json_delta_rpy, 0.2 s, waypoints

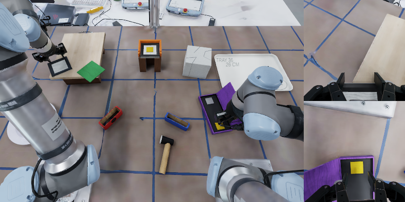R 276 -310 69, 0 0 -100, -19 98 0, 44. L 598 516 123, 40 25 -88, 53 -85 0, 62. Camera 4 -2 725, 49 2 -87, 2 -100 -1

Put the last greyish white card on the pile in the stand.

{"right": {"position": {"x": 0.1, "y": 0.0, "z": 0.1}}, "left": {"position": {"x": -17.2, "y": -10.0, "z": 0.0}, "rotation": {"roll": 0.0, "pitch": 0.0, "yaw": -0.8}, "grip": 0.76}}
